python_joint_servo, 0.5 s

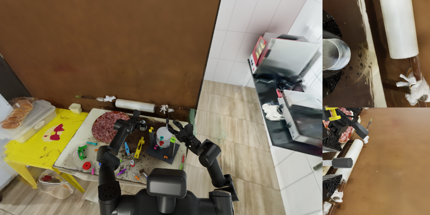R joints -24 -24 12 -136 -50 61 -10, 535 -36 334, 80 58 -18, 59 -81 -1, 40. L joints -62 25 -46 -52 41 46 -13, 727 211 73, 64 -30 -71, -41 -91 2, 56. Camera -121 26 1207, 68 1 -73, 4 -100 2
right.servo_j([-0.417, -0.423, 0.208, -2.365, -0.867, 1.059, -0.176])
right.gripper.move(0.040)
left.servo_j([-1.086, 0.437, -0.809, -0.910, 0.718, 0.800, -0.233])
left.gripper.move(0.056)

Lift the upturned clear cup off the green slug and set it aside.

left.servo_j([-1.083, 0.437, -0.810, -0.906, 0.717, 0.797, -0.236])
left.gripper.move(0.055)
